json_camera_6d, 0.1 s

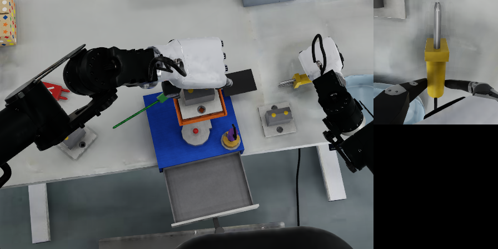R 293 -110 1230, 12 25 96, -27 -92 27, 21, tips -15 123 191, -16 172 200, -26 128 150, -48 134 144, -69 139 137. L 21 -59 932, 5 47 88, 97 -22 6, 64, tips 57 114 194, 59 198 201, 60 135 146, 80 139 136, 101 145 128. Camera 1181, 0 -29 -96
{"right": {"position": [0.293, -0.110, 1.230], "rotation": [-0.956, 0.290, 0.048, -0.268, -0.925, 0.270], "gripper": 0.021, "thumb": [-0.015, 0.123, 0.191], "index": [-0.016, 0.172, 0.200], "middle": [-0.026, 0.128, 0.150], "ring": [-0.048, 0.134, 0.144], "little": [-0.069, 0.139, 0.137]}, "left": {"position": [0.021, -0.059, 0.932], "rotation": [-0.222, -0.854, 0.470, 0.974, -0.217, 0.064], "gripper": 0.064, "thumb": [0.057, 0.114, 0.194], "index": [0.059, 0.198, 0.201], "middle": [0.060, 0.135, 0.146], "ring": [0.080, 0.139, 0.136], "little": [0.101, 0.145, 0.128]}}

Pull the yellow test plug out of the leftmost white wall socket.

{"right": {"position": [0.293, -0.110, 1.230], "rotation": [-0.956, 0.290, 0.048, -0.267, -0.925, 0.271], "gripper": 0.002, "thumb": [-0.015, 0.123, 0.191], "index": [-0.016, 0.172, 0.200], "middle": [-0.026, 0.128, 0.150], "ring": [-0.048, 0.134, 0.144], "little": [-0.069, 0.139, 0.137]}, "left": {"position": [0.020, -0.058, 0.922], "rotation": [-0.226, -0.853, 0.471, 0.973, -0.219, 0.070], "gripper": 0.069, "thumb": [0.057, 0.114, 0.194], "index": [0.059, 0.197, 0.201], "middle": [0.060, 0.136, 0.146], "ring": [0.080, 0.139, 0.136], "little": [0.101, 0.145, 0.128]}}
